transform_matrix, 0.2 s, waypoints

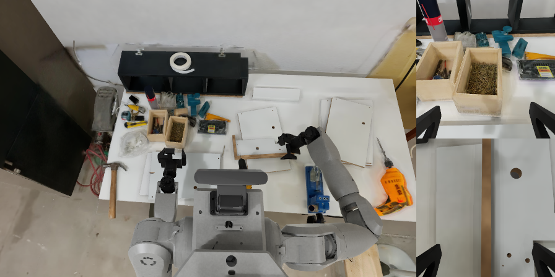R 485 -318 101, -9 54 -84, 100 8 -5, 90. L 450 241 172, 93 -1 -36, -2 -100 -2, 89. Camera -25 47 1440, 39 2 -92, 2 -100 -1
right matrix: -0.041 0.995 -0.087 0.485 0.836 0.082 0.543 -0.318 0.548 -0.050 -0.835 0.101; gripper: 0.090
left matrix: 0.361 -0.022 0.932 0.450 -0.024 -1.000 -0.014 0.241 0.932 -0.017 -0.362 0.172; gripper: 0.089

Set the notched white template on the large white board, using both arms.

right matrix: -0.045 0.995 -0.085 0.484 0.833 0.084 0.546 -0.308 0.551 -0.046 -0.833 0.081; gripper: 0.035
left matrix: 0.362 -0.022 0.932 0.449 -0.024 -1.000 -0.014 0.240 0.932 -0.017 -0.362 0.170
